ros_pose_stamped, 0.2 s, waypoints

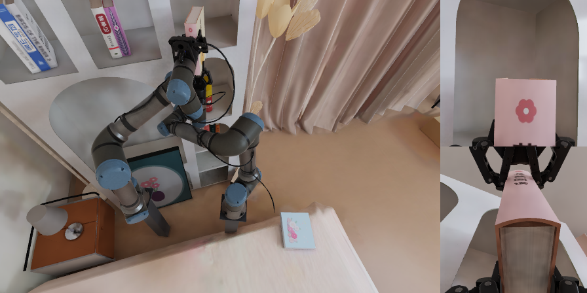R 382 -86 1554, 32 -2 95, -4 -100 0, 44. L 357 -85 1700, 99 -3 16, -3 -100 3, 44. Camera -476 -264 2142, 57 5 -82, 9 -100 0
right_pose: {position: {x: 0.3819, y: -0.0864, z: 1.5538}, orientation: {x: 0.164, y: -0.005, z: 0.986, w: 0.019}}
right_gripper: {position: 0.0439}
left_pose: {position: {x: 0.3574, y: -0.0853, z: 1.7003}, orientation: {x: 0.649, y: -0.002, z: 0.761, w: 0.022}}
left_gripper: {position: 0.0440}

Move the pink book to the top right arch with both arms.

right_gripper: {position: 0.0033}
left_pose: {position: {x: 0.3574, y: -0.0853, z: 1.7003}, orientation: {x: 0.649, y: -0.002, z: 0.760, w: 0.021}}
left_gripper: {position: 0.0032}
